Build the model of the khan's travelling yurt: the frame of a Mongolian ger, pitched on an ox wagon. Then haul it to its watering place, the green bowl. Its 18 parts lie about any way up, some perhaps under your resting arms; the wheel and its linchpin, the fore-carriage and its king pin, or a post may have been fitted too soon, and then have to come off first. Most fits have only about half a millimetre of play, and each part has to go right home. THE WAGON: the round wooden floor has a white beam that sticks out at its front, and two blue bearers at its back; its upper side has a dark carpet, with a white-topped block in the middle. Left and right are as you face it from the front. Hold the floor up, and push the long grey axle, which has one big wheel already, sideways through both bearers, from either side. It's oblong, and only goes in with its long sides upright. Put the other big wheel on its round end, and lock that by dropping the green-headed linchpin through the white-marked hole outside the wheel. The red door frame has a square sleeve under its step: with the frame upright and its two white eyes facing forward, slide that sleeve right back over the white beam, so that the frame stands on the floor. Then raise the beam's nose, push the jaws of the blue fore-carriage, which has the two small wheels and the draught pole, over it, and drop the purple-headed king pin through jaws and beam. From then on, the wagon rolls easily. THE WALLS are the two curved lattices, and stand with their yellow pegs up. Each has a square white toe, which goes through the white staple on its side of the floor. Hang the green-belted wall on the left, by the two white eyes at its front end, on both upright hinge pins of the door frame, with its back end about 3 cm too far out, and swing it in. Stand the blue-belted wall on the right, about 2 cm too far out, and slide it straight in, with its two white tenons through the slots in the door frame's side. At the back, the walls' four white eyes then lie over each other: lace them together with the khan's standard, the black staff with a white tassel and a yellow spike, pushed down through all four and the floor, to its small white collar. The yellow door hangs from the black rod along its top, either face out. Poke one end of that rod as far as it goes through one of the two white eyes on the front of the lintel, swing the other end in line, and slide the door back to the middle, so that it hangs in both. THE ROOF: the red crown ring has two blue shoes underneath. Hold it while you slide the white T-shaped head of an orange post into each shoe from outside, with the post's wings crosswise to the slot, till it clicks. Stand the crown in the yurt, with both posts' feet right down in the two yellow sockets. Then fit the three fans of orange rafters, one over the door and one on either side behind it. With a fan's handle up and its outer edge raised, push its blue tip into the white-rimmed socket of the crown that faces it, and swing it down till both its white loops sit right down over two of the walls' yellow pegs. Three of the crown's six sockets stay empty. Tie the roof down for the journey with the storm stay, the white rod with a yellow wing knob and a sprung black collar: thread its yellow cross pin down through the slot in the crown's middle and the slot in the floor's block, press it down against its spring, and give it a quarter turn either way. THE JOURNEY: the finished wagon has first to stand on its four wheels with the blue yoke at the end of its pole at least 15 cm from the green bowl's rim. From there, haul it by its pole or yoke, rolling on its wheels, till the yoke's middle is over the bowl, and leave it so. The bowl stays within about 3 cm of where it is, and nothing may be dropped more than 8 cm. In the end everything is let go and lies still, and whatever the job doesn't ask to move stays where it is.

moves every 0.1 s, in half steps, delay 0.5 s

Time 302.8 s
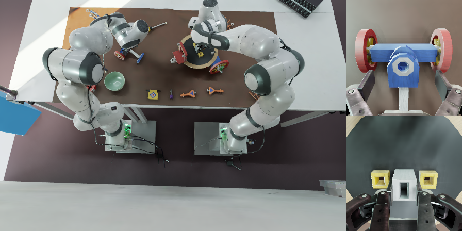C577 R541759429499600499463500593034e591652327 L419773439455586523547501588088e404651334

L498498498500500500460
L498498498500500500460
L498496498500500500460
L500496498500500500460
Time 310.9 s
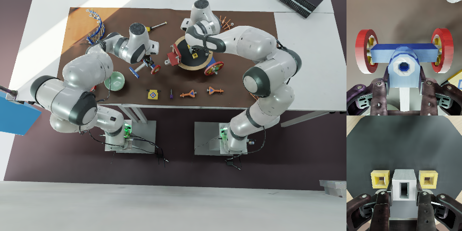C577 R531757425500600500461500592034e589652326 L457760400498600509559509420041e403646299

L530512507492516496490
L530510509492516496490
L532510509492516496490
L530510509492514496490
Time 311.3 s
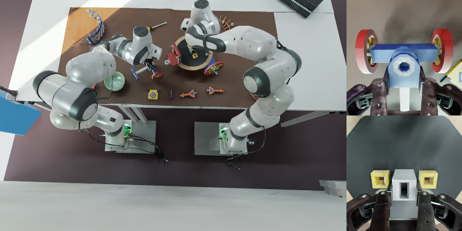C577 R531757425500600500461500592034e589652326 L460766396497600504545505411041e404646303

L524508508494510496490
L520506508494508496490
L516504508494506496490
L514502510496506496490
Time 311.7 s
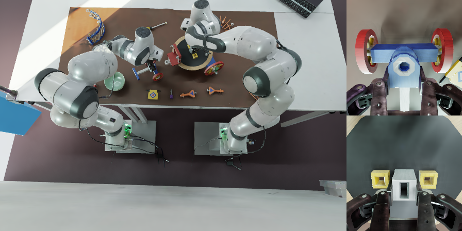C577 R531757425500600500461500592034e589652326 L462767396497600503541504409041e405646305

L514500508496506496490
L514500508496506496490
L512502508496504496490
L508502506
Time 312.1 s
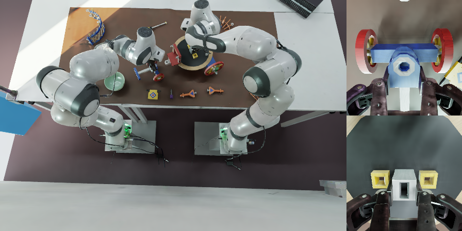C577 R531757425500600500461500592034e589652326 L463768396498600502538503408041e406646307

L502502504
hold
hold
L496498500
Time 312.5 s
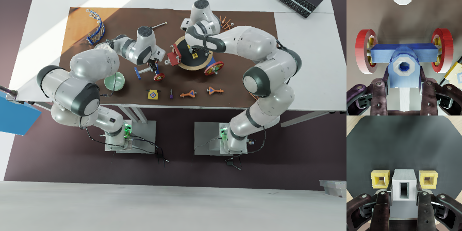C577 R531757425500600500461500592034e589652326 L465768397499600501536501407041e406646308

L496498498
hold
hold
hold
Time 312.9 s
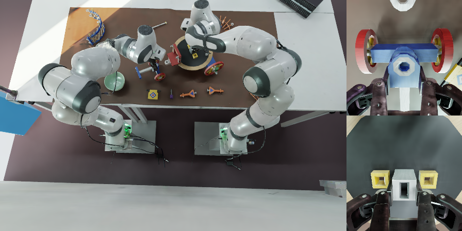C577 R531757425500600500461500592034e589652326 L465768397500600500536500407041e407647309

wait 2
L512498504
L524500508
L530500511
L538502513502500498490
L538506513
L538510513
L536510513
L536510513
L536510513
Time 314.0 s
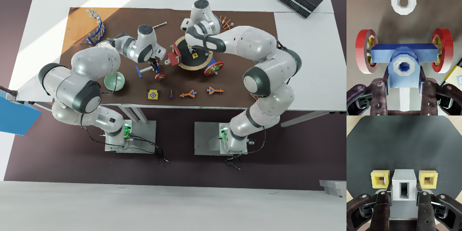C577 R531757425500600500461500592034e589652326 L467767398500600501535501406041e407647310

L536510513
L530510511500494502490
L524510508500494502490
L520508506
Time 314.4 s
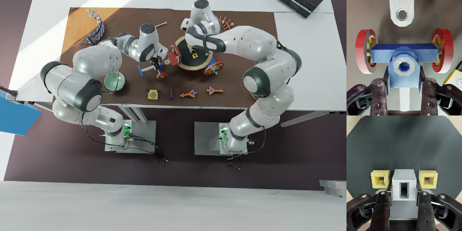C577 R531757425500600500461500592034e589652326 L470767399501600501534500406041e408647312

L516508504
L514508504
L512506502
L512506502
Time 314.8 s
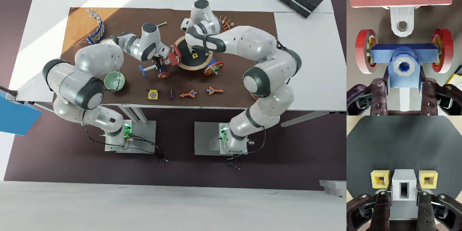C577 R531757425500600500461500592034e589652326 L473767400501600500534500406041e409647314

L508506504
L502504504
L498502504
L496500504
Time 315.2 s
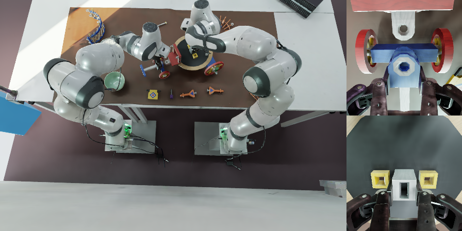C577 R531757425500600500461500592034e589652326 L473768401502600500536499407041e409647315

L496498502
L496498502
L496498502
L496498500
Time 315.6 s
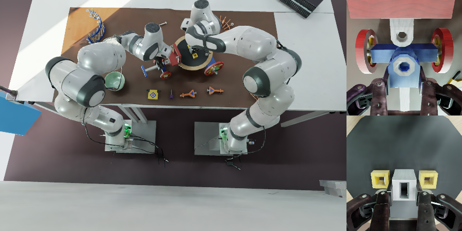C577 R531757425500600500461500592034e589652326 L475768401500600500537500407041e410648316

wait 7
L502498500
L506498502
L510498504
L514498506
L518498506
L522500506
L526502507
L530506507
L534508509
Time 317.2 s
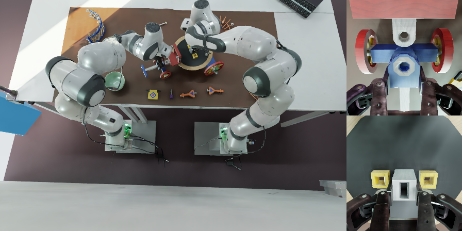C577 R531757425500600500461500592034e589652326 L475768402500600501536500407041e410648316

L538510509
L542508511
L546508511
R496500498 L546506511
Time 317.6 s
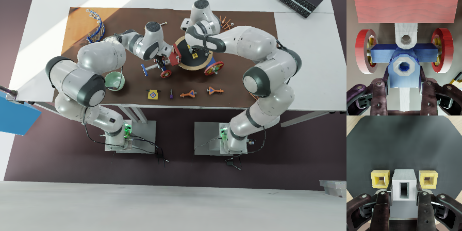C577 R531757425500600500461500592034e589652326 L476767402500600502536502407041e410648317

R494500498 L550504511
R494500498 L554502513
R494500498 L554500513
R494500498 L552498511
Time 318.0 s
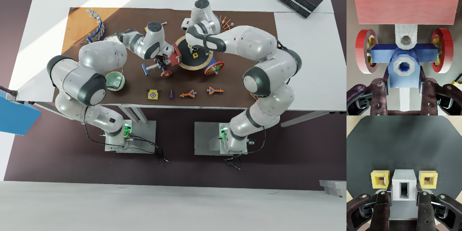C577 R531757425500600500462500592034e589652326 L477768403499600501537502407041e411648318

R494500498 L548498511
R494500498 L546496511
R494500498 L542498511
R494500498 L542498509
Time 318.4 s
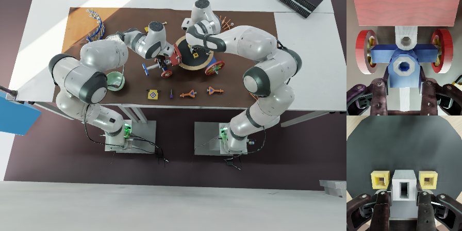C577 R531757425500600500462500592034e589652326 L477769403498600501537501407041e412648319

R496500498 L536500509
L526502507
L514502502
hold
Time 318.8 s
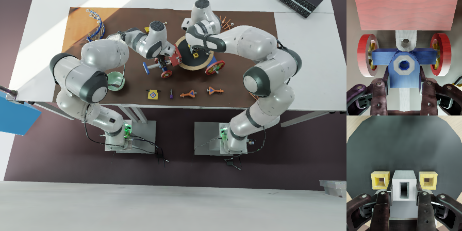C577 R531757425500600500461500592034e589652326 L479768404499600501536501407041e412649321

L496502498
L492500496
L492498496
L492498496
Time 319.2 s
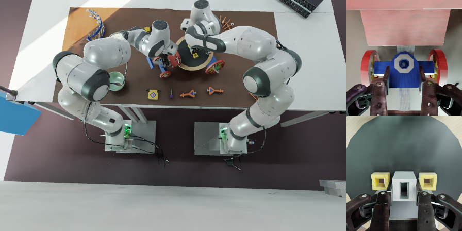C577 R530757424500600500461500592034e589652326 L484768405500600501536500407041e413649323

L492498496
L492498496
L492498496
L492498496
L492498496
L486498494
L478498492
L472496487
R504500502 L466498485
R504500504 L462500483502500494490
R504500504 L460502483504502488490
R504500504 L460504483506504480490
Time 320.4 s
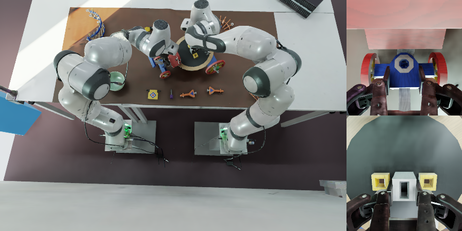C577 R530757424500600500461500592034e589652326 L484768405500600501536500407041e413649323

R504500504 L460504485511504472490
R504500502500500504490 L462502485513504466490
R502500502498500508490 L464502485517504462490
R500500500496500514490 L466502485519504462490
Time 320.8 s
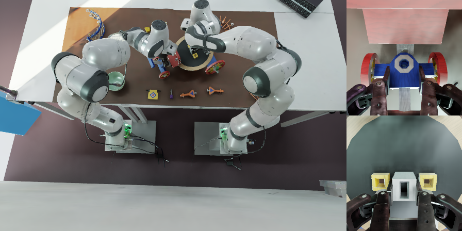C577 R530757424500600500461500592034e589652326 L482767404503600502538501408041e412648320

R498500500496496516490 L470502483519504462490
R498500500496496518490 L474502481519504460490
R496500500496494518490 L478502482519506460490
R496500500498496514490 L480502482519506460490
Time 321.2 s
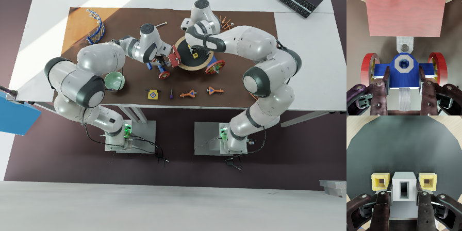C577 R530757425499600499462500593034e589652326 L480767404521598507538499408041e408647314

R498502498500496510490 L482502484519506462490
R498502498502496506490 L484500486521504460490
R496502498502496504490 L486496488521504460490
R496502496502494504490 L490496490517504472490
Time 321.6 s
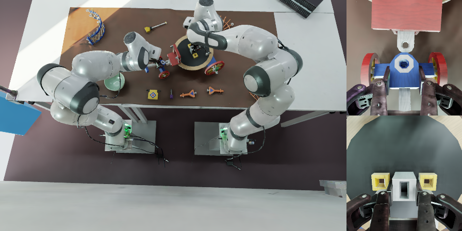C577 R530757425491599495463501593034e590652326 L478767403545588517539498408041e404646309

R496502496502494504490 L496494488508506484490
R498504496 L502490490504506492490
R500504496 L506488490502506494490
R502502496 L506490490502506494490
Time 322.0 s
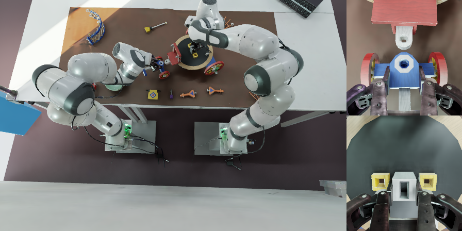C577 R530756425489599495463501593034e590652326 L475768403561575525539499408041e401646308

R504500496 L506492488502506494490
R504498496 L504494490502506496490
R502496498 L500496492
R502496498 L500498496
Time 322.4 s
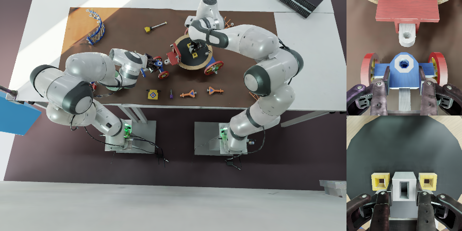C577 R530757425488599495461500592034e590652326 L475768403563573527539500408041e399646308

R500496498
hold
hold
hold
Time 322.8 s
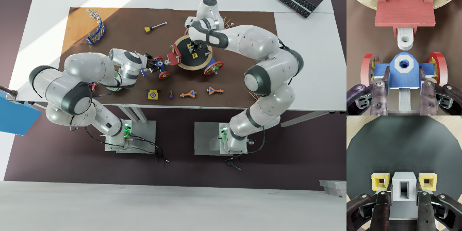C577 R530757425488599495461500592034e590652326 L475767401565571526537500407041e399646308

hold
hold
L504502502
L508502504
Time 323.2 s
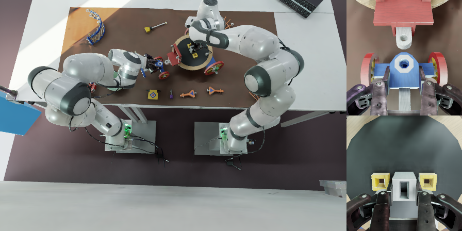C577 R530757425488599495461499592034e590652326 L475766401566571526536500407041e398646307

L512502506
L514502508
L516502510
L520500512
L518500514
L516502516
L512502516
L512504516
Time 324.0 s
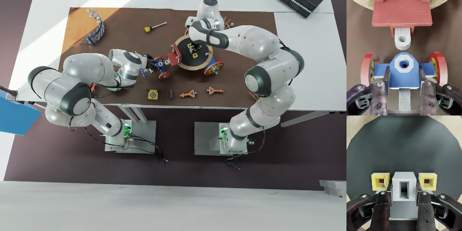C577 R530757424488599495461499592034e590652326 L476766401566571525536500407041e398646307

L512504516
L512504516
L510506514
L506508512
